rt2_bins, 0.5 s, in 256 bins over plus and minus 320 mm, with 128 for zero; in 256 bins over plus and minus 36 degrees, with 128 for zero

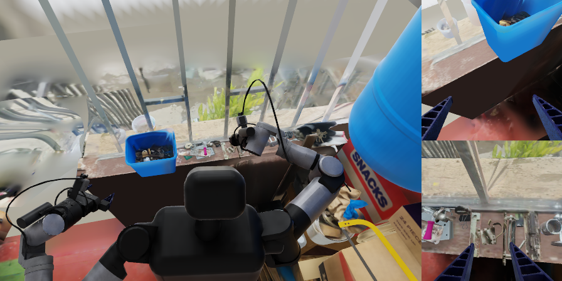R 506 -164 131, 60 19 -78, 21 -98 -8, 46. L 242 421 192, 75 -29 -59, -38 -92 -4, 103. Camera -182 -5 1155, 56 -2 -83, -4 -100 0

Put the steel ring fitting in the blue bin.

0 134 88 114 116 119 116 139 128 128 128 128 128 128 0
